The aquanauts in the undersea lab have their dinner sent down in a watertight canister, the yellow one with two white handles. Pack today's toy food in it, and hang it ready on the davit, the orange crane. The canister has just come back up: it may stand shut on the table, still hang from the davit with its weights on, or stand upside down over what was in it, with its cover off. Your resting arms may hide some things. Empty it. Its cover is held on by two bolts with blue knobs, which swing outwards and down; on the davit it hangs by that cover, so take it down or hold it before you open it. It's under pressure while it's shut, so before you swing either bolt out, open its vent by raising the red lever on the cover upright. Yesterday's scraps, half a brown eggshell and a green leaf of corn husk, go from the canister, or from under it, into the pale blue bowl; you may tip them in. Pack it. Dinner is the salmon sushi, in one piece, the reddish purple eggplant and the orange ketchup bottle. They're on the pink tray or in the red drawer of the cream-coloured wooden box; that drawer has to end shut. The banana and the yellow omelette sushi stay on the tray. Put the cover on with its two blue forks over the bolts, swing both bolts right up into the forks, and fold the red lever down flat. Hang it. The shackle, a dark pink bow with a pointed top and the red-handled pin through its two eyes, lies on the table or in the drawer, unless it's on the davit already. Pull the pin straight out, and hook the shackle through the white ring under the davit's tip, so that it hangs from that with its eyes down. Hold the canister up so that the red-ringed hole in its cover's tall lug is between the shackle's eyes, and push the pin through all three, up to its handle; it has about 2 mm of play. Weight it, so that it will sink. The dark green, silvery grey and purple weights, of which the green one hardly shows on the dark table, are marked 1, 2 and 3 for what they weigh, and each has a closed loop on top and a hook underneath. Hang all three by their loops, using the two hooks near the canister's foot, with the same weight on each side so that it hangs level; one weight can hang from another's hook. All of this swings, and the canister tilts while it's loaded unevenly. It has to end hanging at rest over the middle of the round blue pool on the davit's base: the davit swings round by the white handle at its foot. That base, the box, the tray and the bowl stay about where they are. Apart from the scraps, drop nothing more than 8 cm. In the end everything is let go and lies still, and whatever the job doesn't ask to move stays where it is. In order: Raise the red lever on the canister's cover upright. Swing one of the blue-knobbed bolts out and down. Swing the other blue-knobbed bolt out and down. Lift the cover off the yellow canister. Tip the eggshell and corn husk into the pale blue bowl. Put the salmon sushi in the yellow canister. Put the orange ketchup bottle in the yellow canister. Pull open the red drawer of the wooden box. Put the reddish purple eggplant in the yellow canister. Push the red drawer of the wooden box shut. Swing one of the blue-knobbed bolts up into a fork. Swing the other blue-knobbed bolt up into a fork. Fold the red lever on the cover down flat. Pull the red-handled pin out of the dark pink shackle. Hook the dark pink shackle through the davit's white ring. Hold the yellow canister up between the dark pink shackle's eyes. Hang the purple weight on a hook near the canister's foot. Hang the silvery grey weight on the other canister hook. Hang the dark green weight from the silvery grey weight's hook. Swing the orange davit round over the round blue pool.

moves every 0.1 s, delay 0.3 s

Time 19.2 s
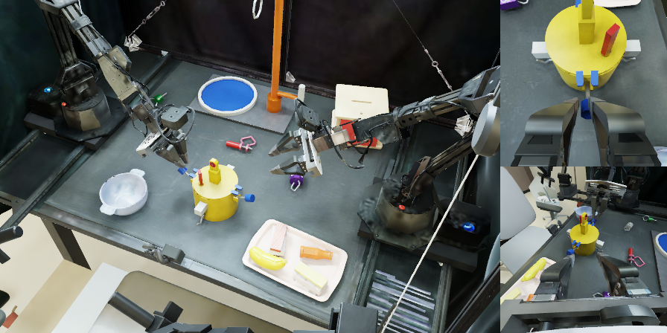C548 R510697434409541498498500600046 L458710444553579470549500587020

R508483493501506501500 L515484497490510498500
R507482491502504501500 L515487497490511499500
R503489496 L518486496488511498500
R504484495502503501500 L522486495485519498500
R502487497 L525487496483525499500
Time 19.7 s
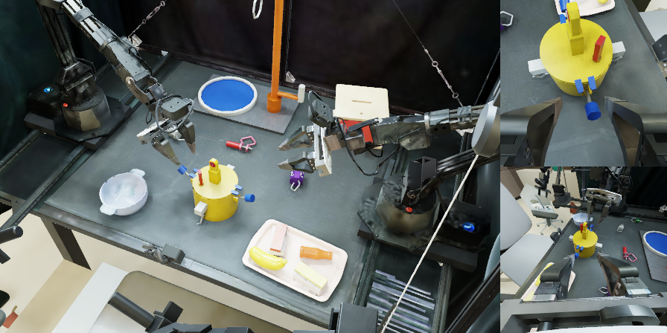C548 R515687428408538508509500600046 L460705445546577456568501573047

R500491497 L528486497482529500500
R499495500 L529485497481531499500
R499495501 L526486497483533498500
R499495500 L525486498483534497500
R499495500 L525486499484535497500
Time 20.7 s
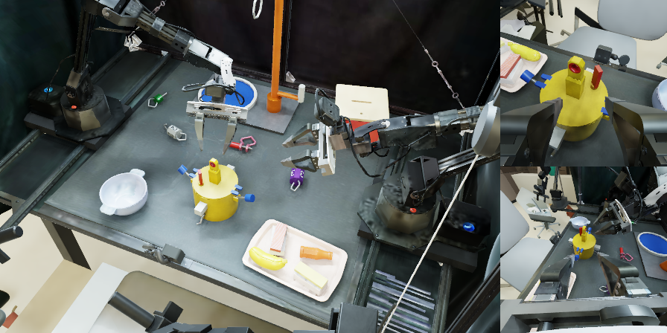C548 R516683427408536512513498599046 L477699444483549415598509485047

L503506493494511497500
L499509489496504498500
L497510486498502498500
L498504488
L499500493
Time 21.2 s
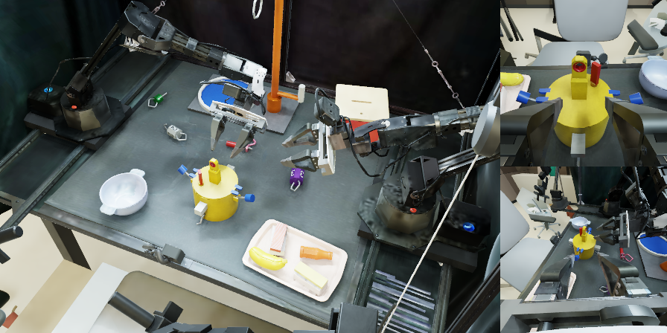C548 R516683427407536512513498599046 L481701444457540419589503454047

L500497497
L500496499
L500496499
L500496499
L500496499
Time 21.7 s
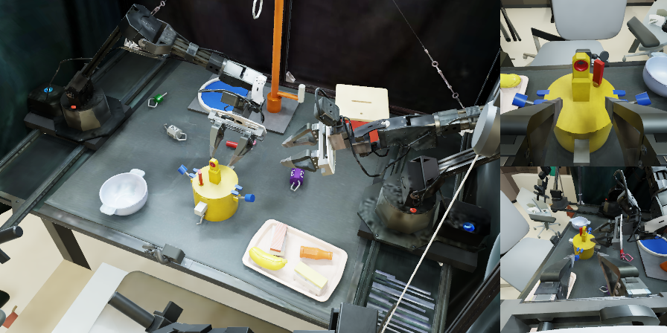C548 R516683427408536512513498599046 L481704441456540420588502453047

L501496499
L501495499
L501495499
L501495499
L501495499
L501495499
R500500500500500500500 L497498491
L493501485
L491502483
L492500484
L494497486
L495496489
L496495490
L498494492
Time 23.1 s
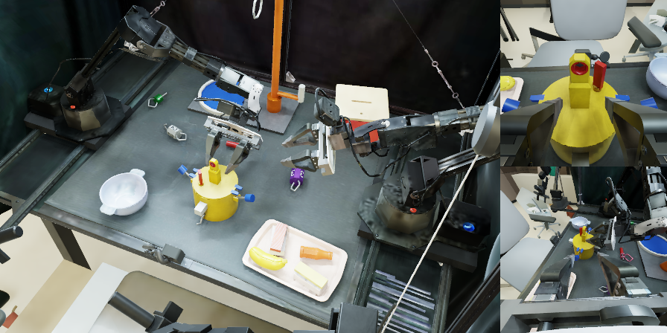C548 R516683427408536512513498599046 L478707436456540420588502453047

L497494492
L496494492
L496494491
L498493492
L499491494
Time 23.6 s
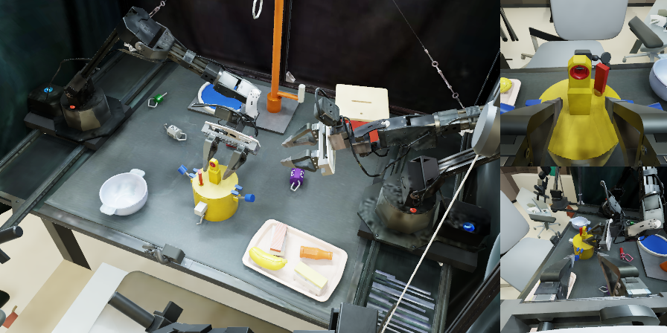C548 R516683427408536512513498599046 L476708434456540420588503453047

L500491497
L500490498
L500491498
L501491498
L501490498
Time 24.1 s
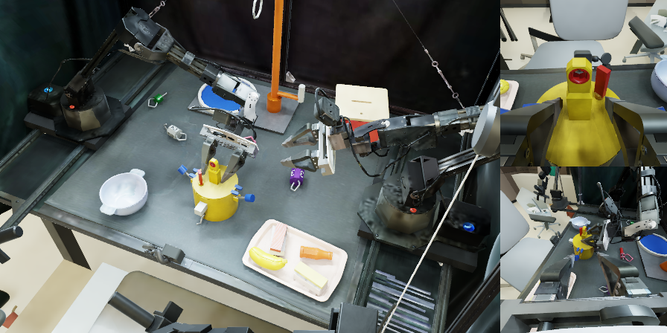C548 R516683427408536512513498599046 L475709432456540420588503453047

L500490498
L501490498
L501490498
L501490498
L501490498
L501490498
L500492498
L500494499
L499496499
L499497499
L499497499
L499498499
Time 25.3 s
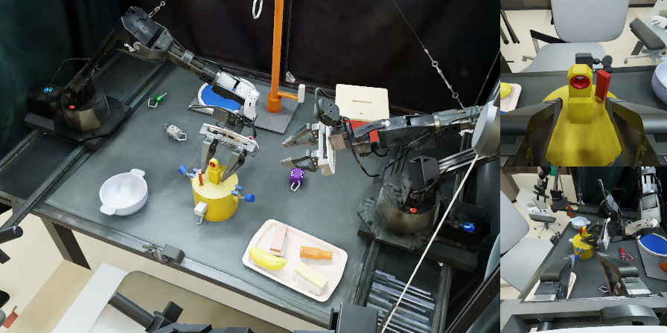C548 R516683427408536512513498599046 L476708431456539419588501453047

L499498499
L499498499
L499498499
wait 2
L501499501499500500460
L500499500500501500460
L500500500500500500466
L501501501500500500477
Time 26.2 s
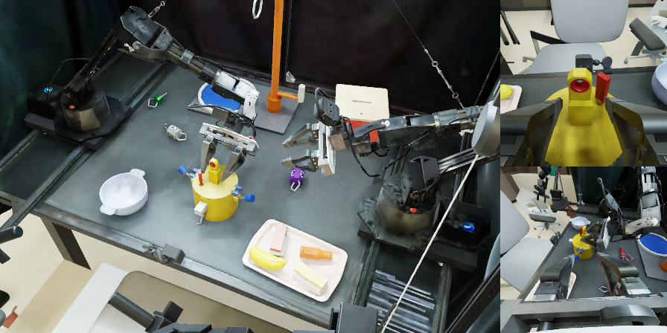C548 R516683427408536512513498599046 L475707431456539419588501453047

L500502500500500500477
L501501501500500500477
L501502501
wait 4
L501497500
L501493501
L501486500
L502480500
R495506507499493501500 L502472502500498499490
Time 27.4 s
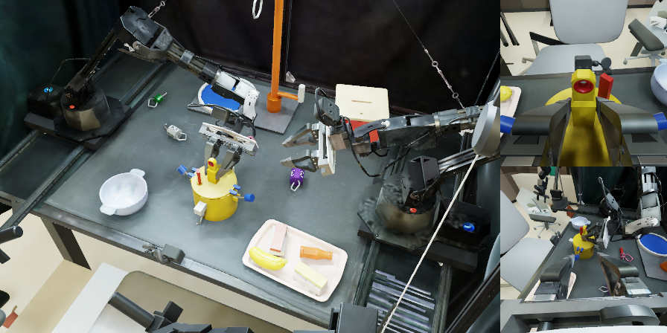C548 R516683427408536512513498599046 L475707431456539419588501452024

R489511513499486502500 L501468505500497498490
R483517526497481503500 L497478519500490499490
R486512523496485504500 L497489519500490500490
R483515524495479505500 L497498529500485500490
R478520526497471505500 L492506544500477501490
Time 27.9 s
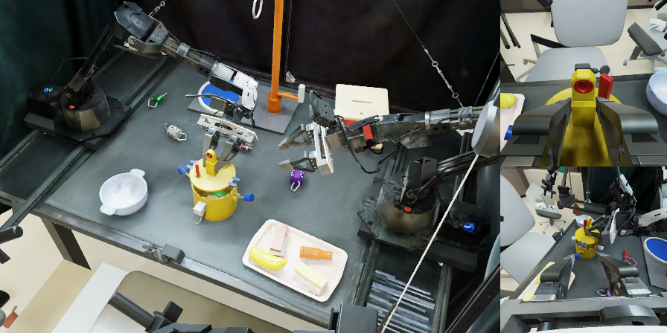C548 R513686429407537501500496600046 L474699432457539419589501454024

R475526535496466505500 L487510560500469501490
R475526537496465505500 L486514571500464501490
R476527535497464505500 L485515573500463501490
R476527536498464506500 L482516571500463502490
R477526537498463506500 L481517570500464502490
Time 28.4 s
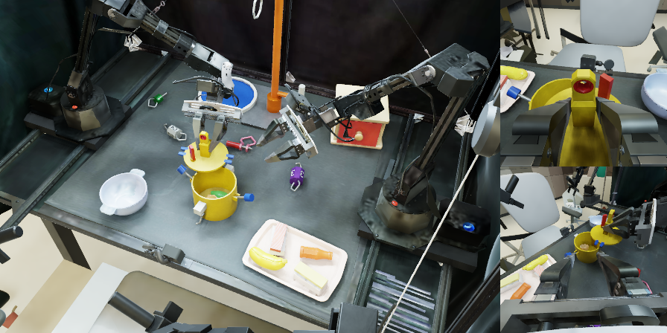C548 R505696440412533467465501594046 L470699446478539411597500476024

R480523533499467505500 L482518563500468503490
R482519528499471505500 L484518555499471503490
R486515512500482504500 L488521534499482503490
R489512499500490503500 L492524518499490503490
R490509491501496502500 L495519505499496503490
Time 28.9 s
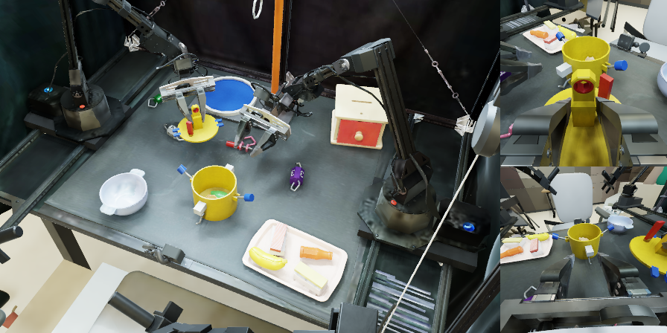C548 R493712457444524421419502558046 L463705480531539413594498533024

R492508489 L496514501498498504490
R494501493 L496510500498499504490
R497494498 L496509501499499504490
R499490501 L496508500499499504490
R499489501 L496509500499499504490
